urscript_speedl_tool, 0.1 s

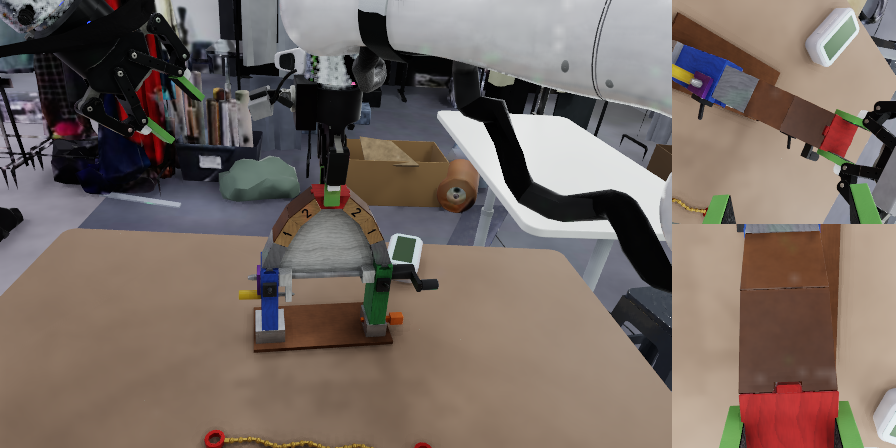R 9 310 651, 0 100 1, -15 -1 99, 44. L -183 181 577, 53 74 42, 47 -67 57, 60. Camera 593, 3 49 87, 100 -6 0

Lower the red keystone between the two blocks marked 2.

speedl(in_tool([0.000, 0.000, 0.000, -0.02, 0.01, 0.00]), a=5) # right
rq_move(87) # right
speedl(in_tool([0.000, 0.000, 0.000, 0.00, 0.00, 0.00]), a=5) # left
rq_move(82) # left
